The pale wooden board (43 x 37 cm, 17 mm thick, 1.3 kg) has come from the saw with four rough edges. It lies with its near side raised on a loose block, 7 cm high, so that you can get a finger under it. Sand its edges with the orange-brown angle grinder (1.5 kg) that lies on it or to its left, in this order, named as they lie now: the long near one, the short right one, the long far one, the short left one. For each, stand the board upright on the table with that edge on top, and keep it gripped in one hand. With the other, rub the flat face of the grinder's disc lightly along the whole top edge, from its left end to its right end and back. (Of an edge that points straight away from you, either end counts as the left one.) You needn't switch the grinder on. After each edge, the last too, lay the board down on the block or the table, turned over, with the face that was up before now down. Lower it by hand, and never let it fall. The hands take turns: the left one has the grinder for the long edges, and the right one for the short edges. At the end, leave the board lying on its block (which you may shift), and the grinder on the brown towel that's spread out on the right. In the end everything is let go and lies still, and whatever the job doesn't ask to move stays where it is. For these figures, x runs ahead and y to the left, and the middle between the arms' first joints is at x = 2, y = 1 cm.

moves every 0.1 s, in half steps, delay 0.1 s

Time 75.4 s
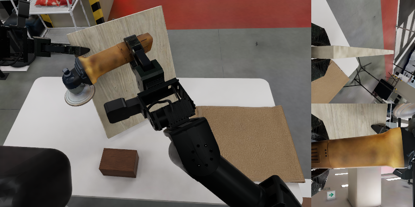C553 R472604379455498589501400499047e555644265 L433634409583545533553454429017e350609315

R501510485502490502490 L485496549484492493490
R504514489500492502490 L482498529484486493490
R494516483501484504490 L474504520480478492490
R489526478500480502490 L468512505479472490490
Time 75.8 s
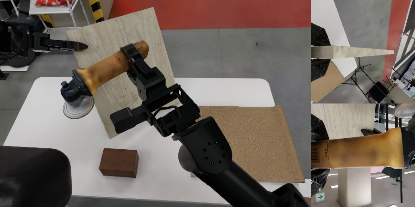C553 R468609374444498583503400500047e559641260 L429637416582547533557441443017e356606319

R494528481500482502490 L469514491483472488490
R492528481498482502490 L467518475485470487490
R489528480498482502490 L467518464485468489490
R489526480500482502490 L471518455489470488490
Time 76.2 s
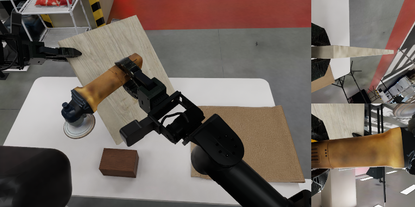C553 R464617368431499573504400502047e563638256 L422643412577548542562429466017e351616313

R490526482498482502490 L472520451489470488490e460586415
R496514491499490504490 L485508469494480493490e481556445
R496510491499490504490 L486508466496482493490
R490514484499486504490 L485514452493474489490
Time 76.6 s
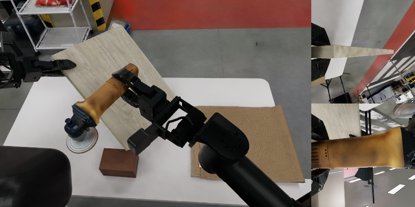C553 R461623364423499564504400503047e564636256 L417648403572547551562423484017e343630298

R491516488498488502490 L486514458494478491490
R494512491499488504490 L490514455496480491490
R491510488499486506490 L489516445495476489490
R491510488499488504490 L492516446493478489490
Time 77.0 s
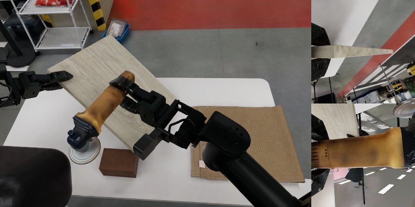C553 R457628360417500555503400504047e564635257 L415653393566546560558419498018e338638282

R491510490497488505490 L494516448496480491490
R489508488497486507490 L495520442495478489490
R489508488497488507490 L497522441495478487490
R491506490499488506490 L499524443495478487490
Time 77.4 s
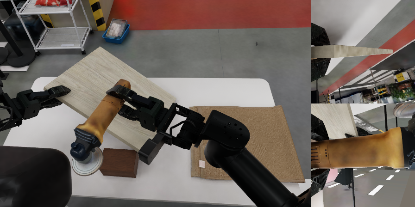C553 R454633356411500546503400506047e563636259 L413659381559544568552415511018e338645264

R491508488499486506490 L501526440497478486490
R489510488497486507490 L500528438497478486490
R496498499497494507490 L498514464498488490490
R495496497499494506490 L501516467498488490490
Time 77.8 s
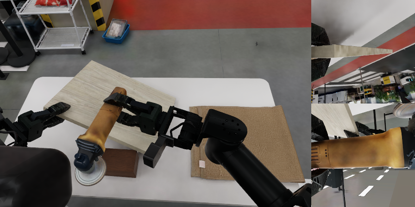C553 R452638352407500537503400508047e561637262 L413666370553542574542412520018e345651244

R492500492499490506490 L504526454499484488490
R489508486497486505490 L505536443498480484490
R495496497497492507490 L504520464499488488490
R496494499497494507490 L501524469499490488490
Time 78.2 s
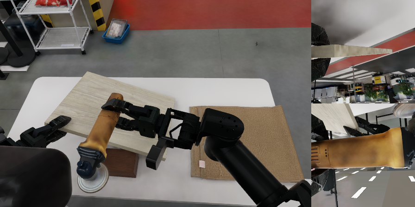C553 R449642349404501529502400509047e560638265 L414672361548539578533409525018e352652230

R492500492497490507490 L501536461501486485490
R489506486497486507490 L503546452500484482490
R493496497499494506490 L502528471499490488490
R494494499498494509490 L497532478501492487490
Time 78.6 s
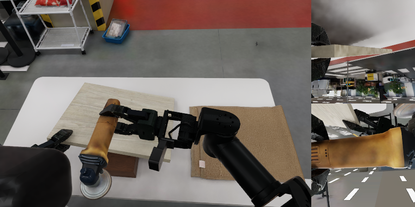C553 R447646346402501521501401510047e557639269 L414681353545535582523407528018e358651218

R492496492498490509490 L497546476505492485490
R490504490497488507490 L496556472502492483490
R496494499497492507490 L496536482502494489490
R496490501498494509490 L496530491504496491490
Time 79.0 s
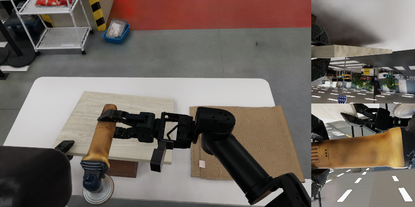C553 R445650343401500514501401511047e554640272 L414690348544530585512404527018e362649213

R496488499498496509490 L495530495505498493490e489500507
R495492497497496507490 L493528497505498493490e486500509
R498488498497496507490 L496522501505498495490
R498484502497498507490 L496518501503498495490
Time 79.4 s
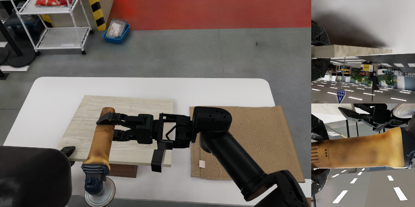C553 R444652342400500509501401512047e552641274 L413697346545525586507403525018e361649213

R499482504499498506490 L497512503
R499482504500498508490 L497508503503498495490
R499482504498498509490 L497508503
R499482504497500507490 L497508503
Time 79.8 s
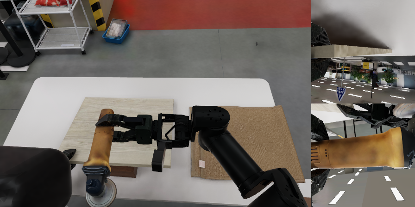C553 R443653341400500506501401512047e551641276 L412701345545523586504403523018e361650214

R500482502497500507490 L497510505501498496490e494502510
R501482504497500507490 L497510503e492502508
R501480504497500507490 L498508500
R502478508500502508490 L498506500
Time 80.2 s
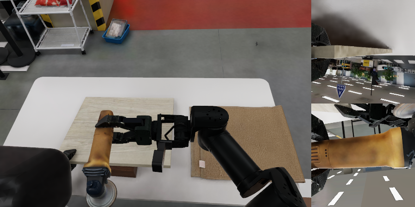C553 R442654340400500505501401512047e551642277 L412701346546520587502402522017e360650215

R502478508500502508490 L498506500
R504476507497502507490 L498506500
R504476507497502507490 L496506501
R503484505 L496506501
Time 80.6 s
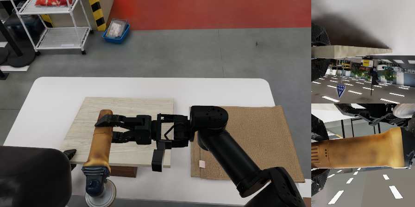C553 R442653341400498505503401513047e550642277 L412701346546520587502402522017e360650215

R501490504 L498506500
R500492502 L498506500
R500494502 L496506501
R500496500 L498506500
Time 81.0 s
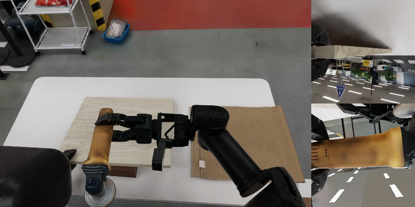C553 R443652341400497505503401513047e550642277 L412701346546520587502402522017e360650215

L498506500
L496506501
L496506501
L498506500
L498506500500498500534
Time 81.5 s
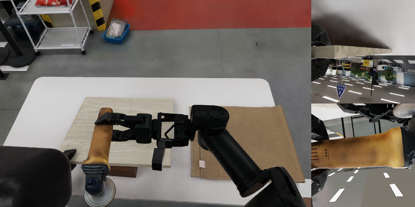C553 R443651341400497505504401513047e550642277 L412701346546520587502402522017e360650215

L496506501500498500534
L496506501498498500528
L497496505500498500512
L499494504
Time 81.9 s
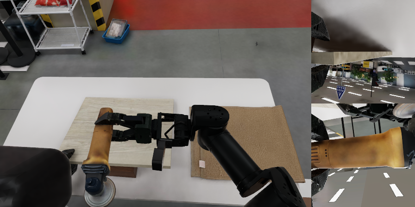C553 R443651341400497505504401513047e550642277 L412703345545522586503403523048e360650215

L498496502
hold
hold
L471500507
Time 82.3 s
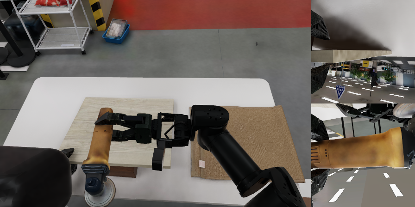C553 R443651341400497505504401513047e550642277 L412702346545521587502403523050e360650215

L442502513
L442504513
L443502513501500506500
L436498515504500507500
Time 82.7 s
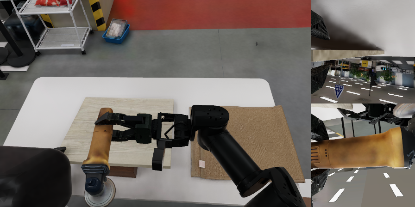C553 R443651341400497505504401513047e550642277 L403702348545521587502403522050e356648217

L424498516504500509500
L453500509501500506500
L478492501508500517500
L490482494513500530500
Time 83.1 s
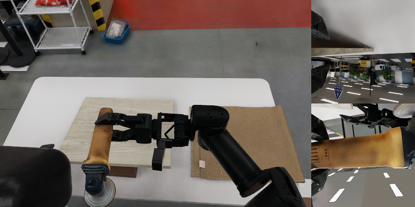C553 R443651341400497505504401513047e550642277 L392701350543521588509402519050e351646219

L498472492516498533500
L506472490516498533500
L510474490515500531500
L512476489513500532500
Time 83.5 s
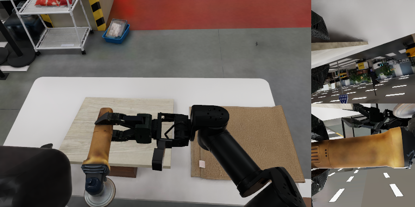C553 R443651341400497505504401513047e550642277 L391697349538521590530405509050e352644215

L512476489513500532500
L514474489515500531500
L511476487515498531536
L511476487513498532536
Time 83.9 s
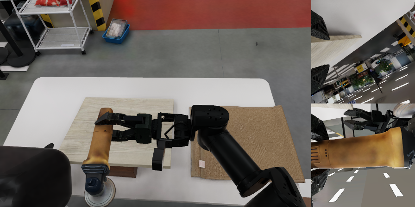C553 R443651341400497505504401513047e550642277 L393690347532518593556417497054e356643210

L512476489513500532527
L512474489515500531511
L510476490515500531500
L510478490513500532500
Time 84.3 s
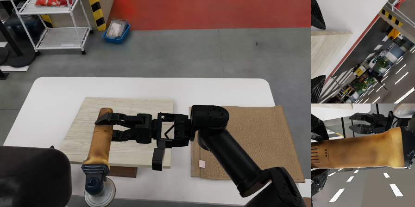C553 R443651341400497505504401513047e550642277 L395685345528515595574434488086e358642206

L510476490514498534500
L512476489515498531500
L512478489517502529500
L512480489517502531500
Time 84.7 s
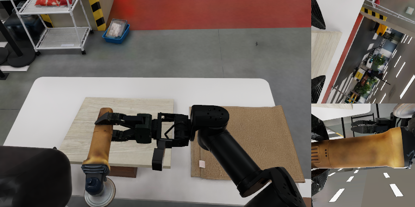C553 R443651341400497505504401513047e550642277 L398679344524509597588457482086e361641204

L512482489517502531500
L512482489517504529500e492498502
L512484489519504528500e487500507
L516484488521506530500
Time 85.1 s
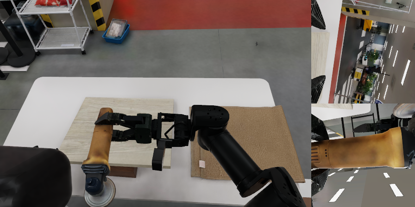C553 R443651341400497505504401513047e550642277 L400673342525501597595481475086e361641204

L518486490521508528500
L515484493521510528500
L515484494523510528500
L515484494524512525500
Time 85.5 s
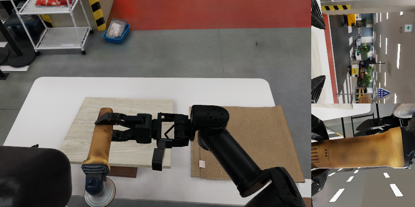C553 R443651341400497505504401513047e550642277 L404669339533491594594506468086e360642206

L517486494522514526500
L517486494522514526500
L517486494524516523500
L519488494526518523500
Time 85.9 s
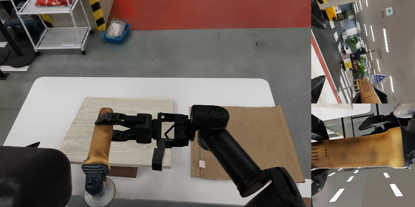C553 R443651341400497505504401513047e550642277 L409665337545482588588529461086e358644210

L519488496526520523500
L519490496523520521500
L519490496523518521500
L519488496523518521500
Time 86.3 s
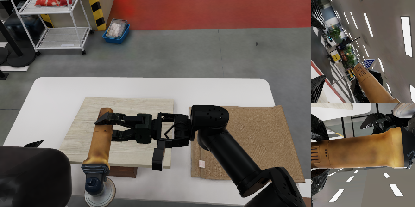C553 R443651341400497505504401513047e550642277 L414662335560475576575550457086e354647217

L519488496525520521500
L519488496525520521500
L520488497523520521500
L519488496526520523500
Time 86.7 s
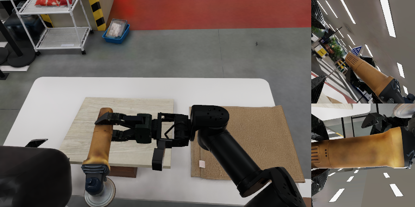C553 R443651341400497505504401513047e550642277 L419660333574473561560567457086e350649226

L519488496526520523500
L518486498525520521500
L519486496525520521500
L519486496525520521500
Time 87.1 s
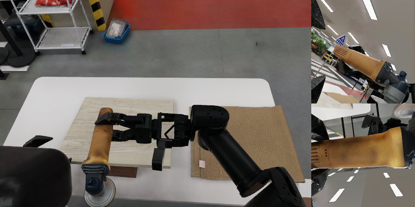C553 R443651341400497505504401513047e550642277 L424657331587476543542583463086e346650235

L519486496525520521500
L522486497525520521500
L523488495525520521500
L523486493525520521500
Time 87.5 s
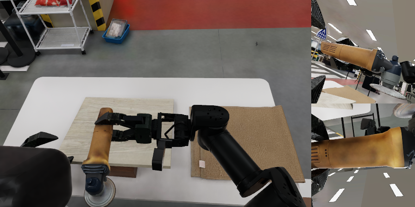C553 R443651341400497505504401513047e550642277 L429655329595483526524594474086e343650245

L512490497515512511500
L512490497512510509500
L515496494515512513500e479482534
L514490497517512512500e476478536
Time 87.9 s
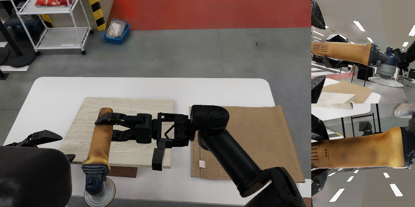C553 R443651341400497505504401513047e550642277 L432653328598490515512598484086e341649252

L508494498508508508500
L508494498508508508500
L512496497510510510500
L514492497515510511500
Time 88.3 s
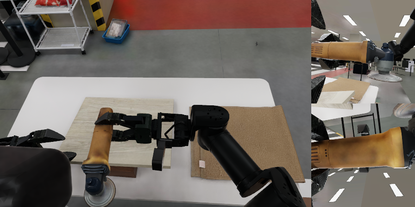C553 R443651341400497505504401513047e550642277 L434652327600496507504599491086e338646258

L511494495513510511500
L505496497508506506500e488486517
Le491490506
hold
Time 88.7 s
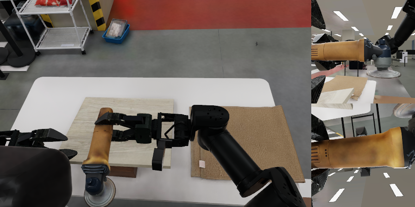C553 R443651341400497505504401513047e551642277 L436651326600501502499600498086e337644262

hold
hold
L523496503500502498500
L546494502501504496500
L557494499
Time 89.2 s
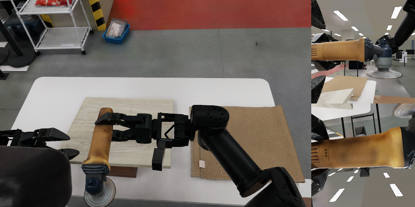C553 R443651341400497505504401513047e551642277 L439651327600501501499600498086e338645263

L555496500
L547496499
L526496498
L520498499
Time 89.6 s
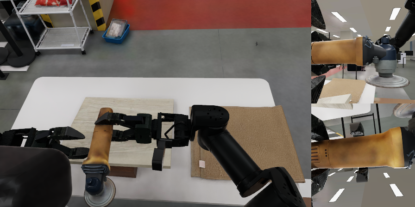C553 R443651341400497505504401513047e551642277 L449650327600500500500600498086e342649265

L523500501
L524498499
L520498499
L518500498
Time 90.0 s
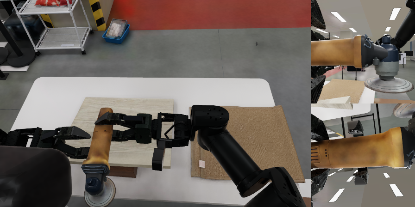C553 R443651341400497505504401513047e551642277 L453650327600500500500600498086e344650266

L516500498
L515500501
L515500501
L510500500
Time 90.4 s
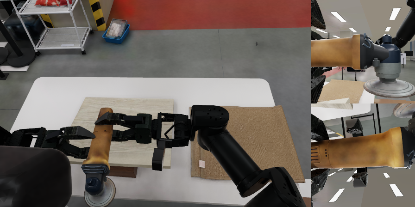C553 R443651341400497505504401513047e551642277 L456650327600500500500600498086e345651267

L506500499500500500460
L502500500500500500460
L502500500500500500460
L500500500500500500460
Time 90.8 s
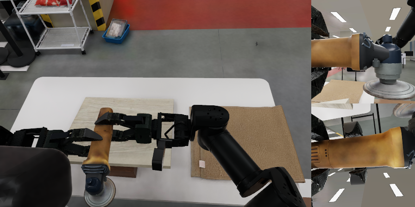C553 R443651341400497505504401513047e551642277 L457650327600500500500600498057e346652267

L500498500500500498460
L500498500500500498460
L500498500500500498460
hold
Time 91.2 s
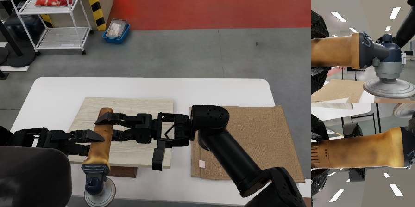C553 R443651341400497505504401513048e551642277 L457650327600500500500600498051e346652267

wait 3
R500500500500500500535
R500500500500500500535
R500504500502500500530
R502516500501500496513 L499492504
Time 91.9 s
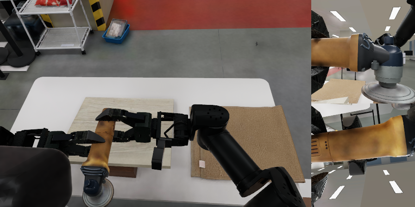C553 R442649341400494506507401513073e550642277 L457652326600501500499600498051e346652267

R502520500499500494500 L500488502
R502518500 L500488500
R502514500 L500488500
R500510500 L500488500
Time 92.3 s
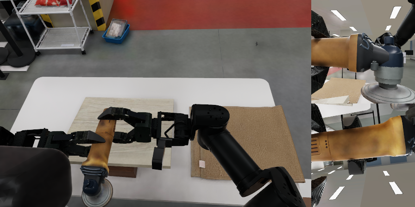C553 R443650341400495505506401512081e551641277 L457652327600501500499600498051e346652266

R530506497 L500492500
R560506494 L500494500
R556506502
R553512500500504498500
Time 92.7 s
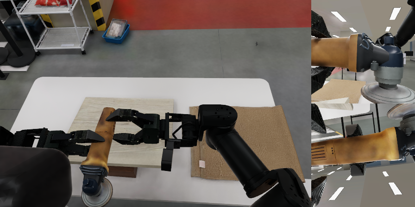C553 R450651340400496505505401513081e553639275 L457651327600500500500600498051e346652267

R563516496498504498500
R573520496498506498500
R549514499
R546518496498506498500 L487492515500496500490
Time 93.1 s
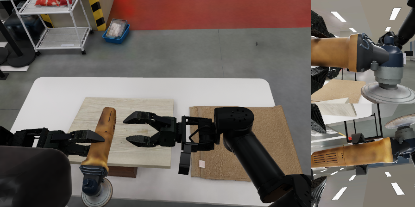C553 R462654340400496508505401513081e558637272 L457651326600500500500600498051e346652267

R555524491497508497500 L477486532500490500490
R568534491497510495500 L471484542500488502490
R544522494498506498500 L479494523500492502490
R542524494498508498500 L475492526500490502490
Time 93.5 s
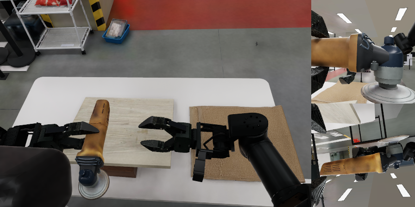C553 R473658338401498513504401515081e562635266 L453647333600499506501600498051e344650267

R553532490497512497500 L466486539500486502490
R561540488495514495500 L456480551500484502490
R539526491496508499500 L471490533500490502490
R539528491498508498473e515482484 L473492533500490502490
